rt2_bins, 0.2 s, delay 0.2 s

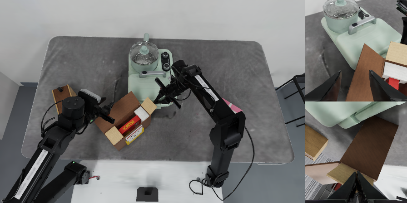R 323 -24 175, -25 70 -67, -60 -66 -46, 0. L 278 167 271, 70 -44 -57, -50 -86 5, 34. Camera 4 11 941, 39 -3 -92, 2 -100 4

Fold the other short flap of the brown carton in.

0 115 142 131 128 128 128 255 128 128 128 128 128 128 156
